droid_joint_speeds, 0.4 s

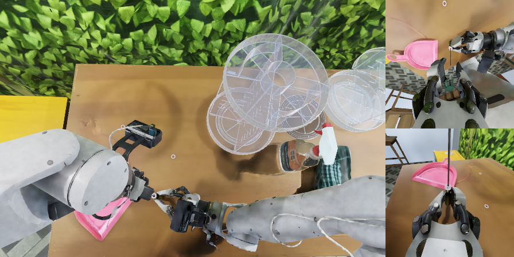R joints -154 73 111 -123 7 22 -56, 298 57 60, 31 94 -16, 95 -30 6, 14. L joints -47 -51 23 -112 -50 36 -68, 318 84 191, -6 -19 -98, -41 -89 19, 21. Camera 299 7 720, 29 -7 -96, -1 -100 7

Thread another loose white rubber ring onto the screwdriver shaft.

[0.00, 0.00, 0.00, 0.00, 0.00, 0.00, 0.00, 1.00, 0.32, -0.63, 0.08, 0.64, 0.05, 0.07, 0.16, 0.83]
